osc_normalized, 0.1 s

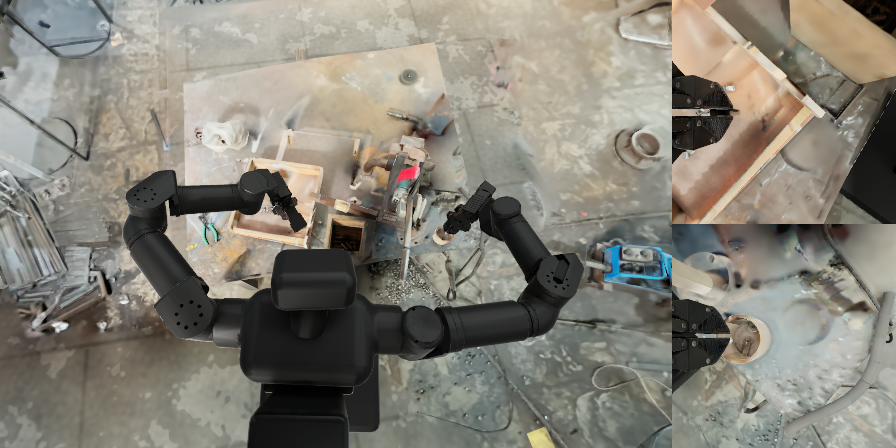R 369 -460 112, 0 0 -100, -62 -79 0, 5. L 385 140 117, 0 0 -100, -59 81 0, 9. Camera 1 -44 1254, 30 1 -95, 6 -100 1

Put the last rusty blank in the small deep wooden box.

[0.000, 0.000, 0.000, 0.000, 0.000, 0.000, 1.00, -0.002, 0.000, -0.002, 0.000, 0.000, 0.000, 1.00]
